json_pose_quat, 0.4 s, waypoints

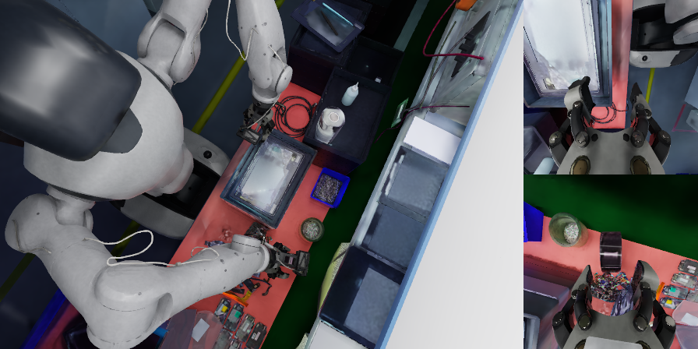R 521 -77 150, 53 15 -84, 27 -96 0, 73. L 228 250 230, -1 -38 -93, -100 2 1, 66. Camera 417 -51 1098, -11 21 -97, 88 47 0
{"right": {"position": [0.521, -0.077, 0.150], "rotation": [0.039, -0.949, -0.133, -0.284], "gripper": 0.073}, "left": {"position": [0.228, 0.250, 0.230], "rotation": [0.139, 0.689, -0.699, 0.133], "gripper": 0.066}}

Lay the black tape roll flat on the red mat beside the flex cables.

{"right": {"position": [0.525, -0.073, 0.098], "rotation": [0.039, -0.949, -0.133, -0.283], "gripper": 0.074}, "left": {"position": [0.228, 0.251, 0.230]}}
